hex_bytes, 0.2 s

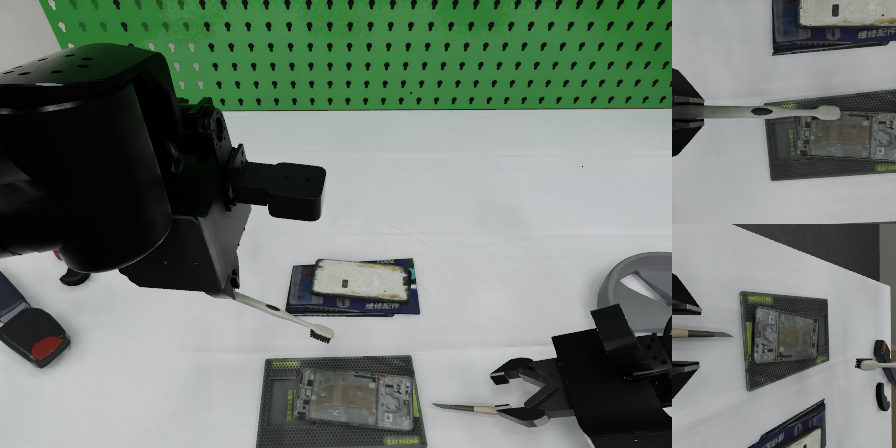R 220 528 218, -84 54 8, 9 0 100, 35. L -125 387 285, 3 100 -4, -9 -4 -100, 10. Camera 580, 0 71 71, 100 -1 0

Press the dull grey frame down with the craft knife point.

7AD7F186181C7F5806B3C800800800800800800F90
